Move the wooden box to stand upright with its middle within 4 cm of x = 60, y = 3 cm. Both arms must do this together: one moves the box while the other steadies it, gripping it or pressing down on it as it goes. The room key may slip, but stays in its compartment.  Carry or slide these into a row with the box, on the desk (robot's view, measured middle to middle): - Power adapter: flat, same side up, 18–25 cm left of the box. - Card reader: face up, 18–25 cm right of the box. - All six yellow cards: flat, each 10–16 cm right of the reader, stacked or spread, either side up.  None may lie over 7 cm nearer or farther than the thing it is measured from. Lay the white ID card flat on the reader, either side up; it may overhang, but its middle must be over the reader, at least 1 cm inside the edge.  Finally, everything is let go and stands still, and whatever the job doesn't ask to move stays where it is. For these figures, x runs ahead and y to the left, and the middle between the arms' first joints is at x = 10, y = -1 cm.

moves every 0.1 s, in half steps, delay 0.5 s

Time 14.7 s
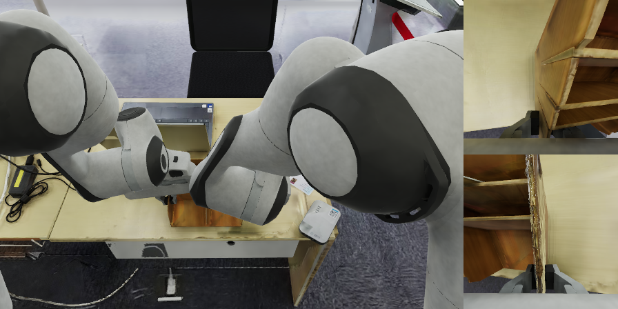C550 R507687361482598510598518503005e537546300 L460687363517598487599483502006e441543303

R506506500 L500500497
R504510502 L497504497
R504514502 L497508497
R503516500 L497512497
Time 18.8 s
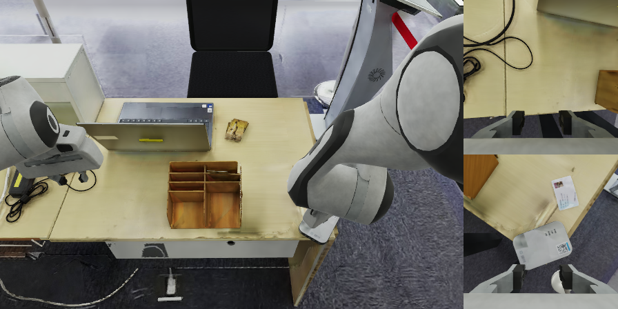C550 R565682352497600501581502558042e558536294 L398672369516598488599484505044e422540296

R513552493500470500500 L424528532503500503509
R501562501500470500500 L421530535504498507509
R494558508501472501500 L432528533505498509507
R494542511501482501500 L426532538507496510509
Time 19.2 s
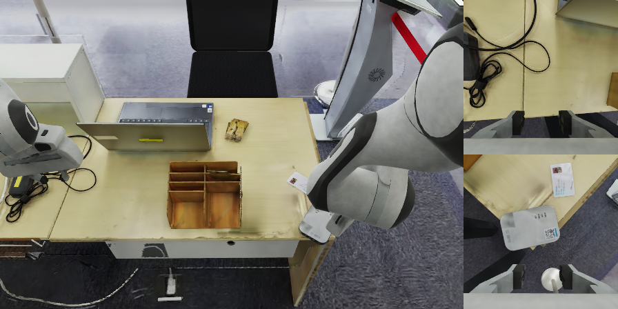C550 R576684350500600500572500569042e562537295 L385673371516598488599484505044e417544299

R497524511501488501500 L423536544509494513509
R498508510501492501500 L433534540509496510507
R500500508501494501500 L432538541508496512509
R498496507501494501500 L435536541508496512509
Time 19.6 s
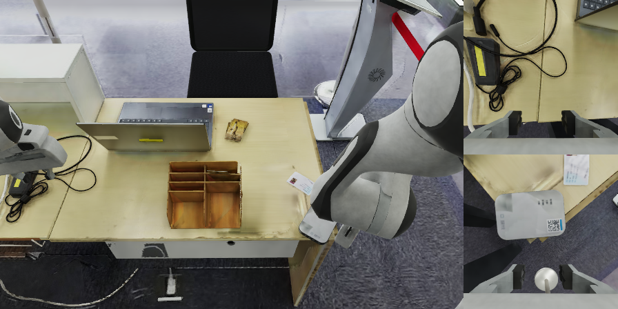C550 R579690348501600500563499578042e565540300 L372675374514598489599486507051e413548302

R500496506 L437534541508494512506
R500496506 L456528535508496509500
R500496506 L462526532507496507509
R500496506 L469524531507496507509
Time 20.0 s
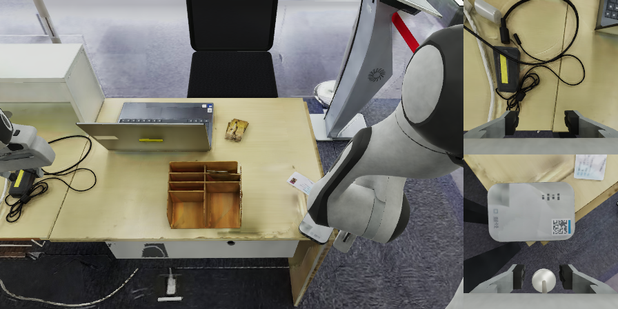C550 R578695348501600499559500581042e566544305 L362678377509599493599491510060e409553305

R500496506 L470520530507496507506
R498496504 L472520529505496506500
L476518525505496506500
L478518523504496504500
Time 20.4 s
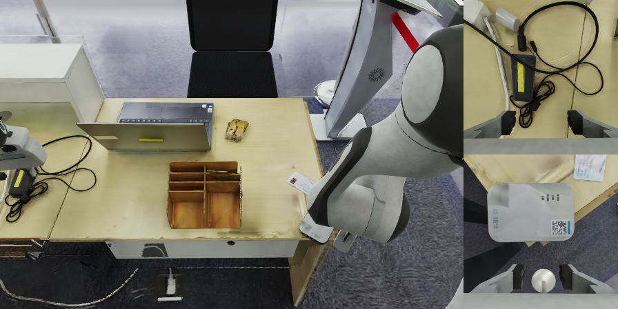C550 R578695349501600499559500581042e566544305 L353681380505600496599495512067e407558307

L481518523504496504500
L481518523504496504500
L483516523505496506500
L486516521504496504500
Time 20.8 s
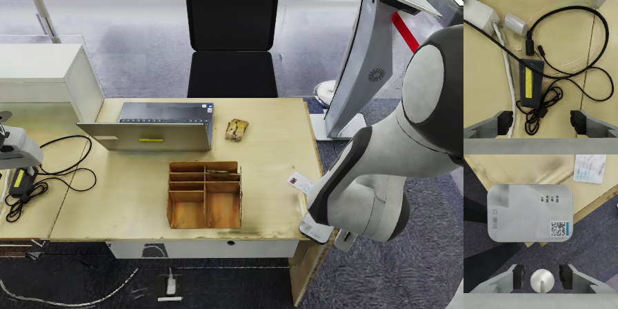C550 R579695349501600500557499582042e566544305 L349683382503600498599497513073e405560309

L492514518504496504500
L496512517
L498510515
L499510514
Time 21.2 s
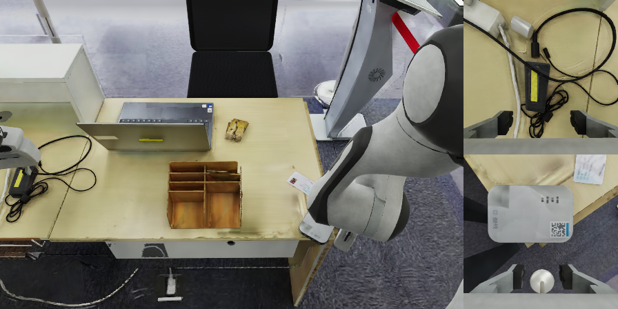C550 R578695349501600500557499582042e567544305 L346684384502600499599499514073e404562310

L499510514
L501510513
L501508513
L502506511
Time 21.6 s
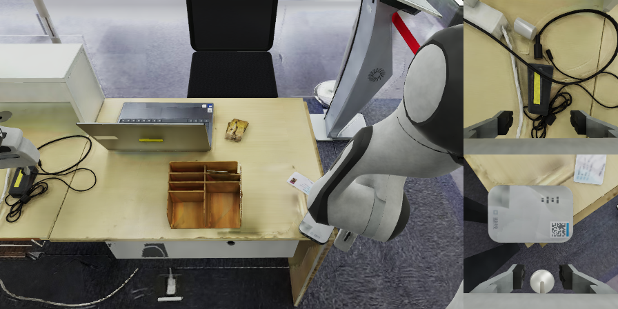C550 R578695349501600500557499582042e567544305 L345684384501600499599499514073e404563310

L502506511
L504504510
L504504510
L505504509
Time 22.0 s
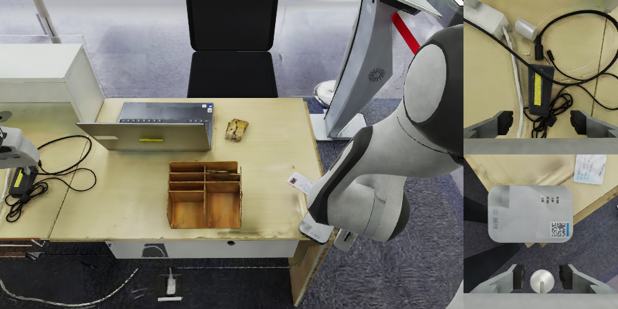C550 R578695349501600500557499582042e567544305 L345685384500600500599500515073e403563310

L505504509
L505504509
L505504509
L505504509
L504504507
L504504504
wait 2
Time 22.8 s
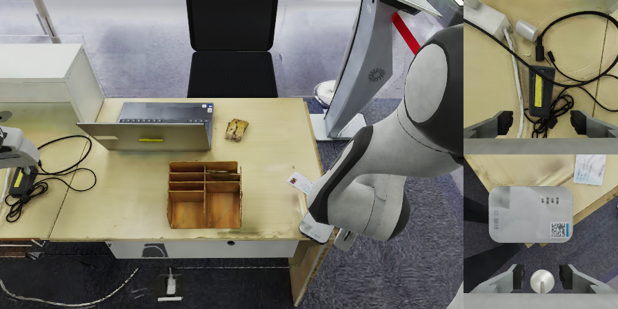C550 R578694349501600500557500582042e567544304 L344685385500600500599500515073e403564310

hold
hold
hold
R497514497 L497512506500504500500
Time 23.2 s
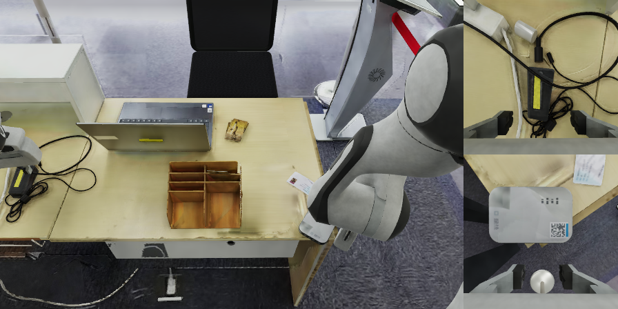C550 R578694349501600500557500582042e567544304 L345686386499600500599500515073e404565311

R493526498 L494528511500510500500
R490538501 L492538512500510500500
R489548502 L492546512500510500500
R485548511 L495546510499508499500
R484544518 L497542508500508497500
R478538529 L498538507501508499500
R473530533 L498534504501508499500
R463526537503498497500 L498534504501506499500
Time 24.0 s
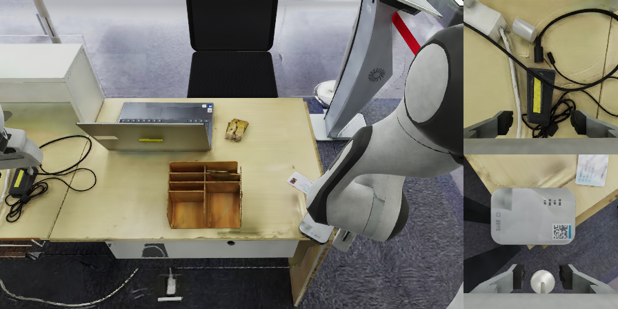C550 R577695349500600499557501582042e567544305 L345689387499600500599501514073e403567312

R455524536503494497500 L498534504501506499500
R448524537501490499500 L498524504503506497500
R445524537500488497500 L498514504503506497500
R443524536500488497500 L498504504503506497500
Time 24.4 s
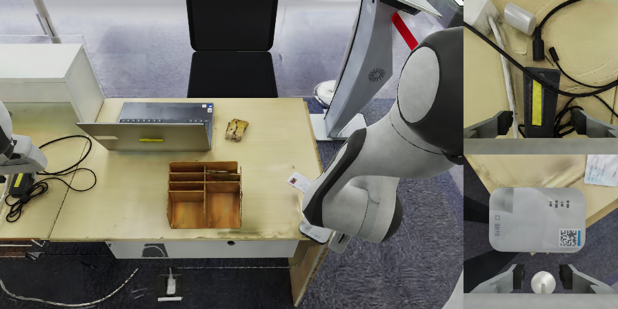C550 R575698349499600499556501583042e566546307 L344695387499600499599501514073e402572314

R443526536500488497500 L498498504503506497500
R446526533499492496500 L500498503503506497500
R448526532
R446526530
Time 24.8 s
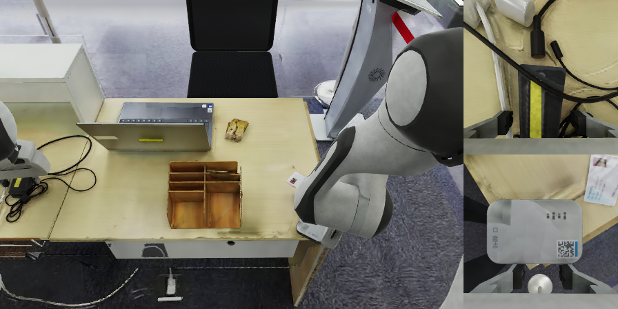C550 R569697353499600501551500586042e564547308 L344700387498600499599502513073e401575315

R444526530
R448526529
R454526526
R462526524
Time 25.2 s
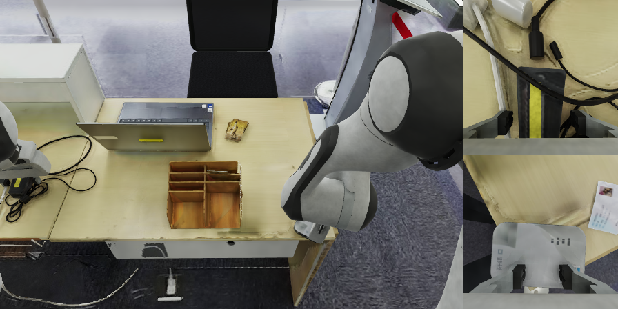C550 R561697357498600501545500589042e559547308 L344700388498600500599502512073e401575316

R477526519
R481526518
R484526518
R482526516
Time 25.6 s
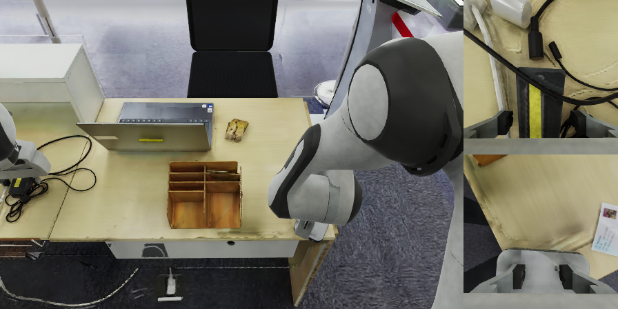C550 R553697360498600500544500590042e554548308 L344700388499600500599501511073e401575315

R481526518
R480526516
R480526516
R485526516
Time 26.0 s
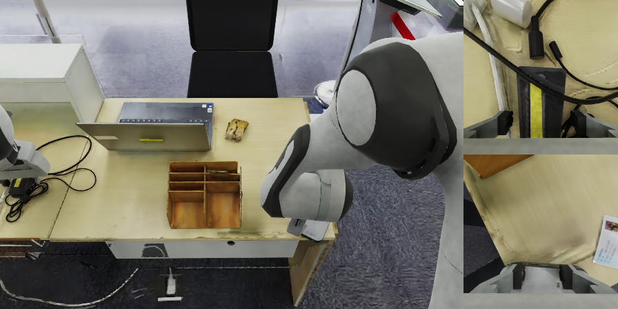C550 R548697362498600500544500590042e552549308 L344700388499600500599500511073e400576315

R491526514
R495526513
R498526510
R498524510
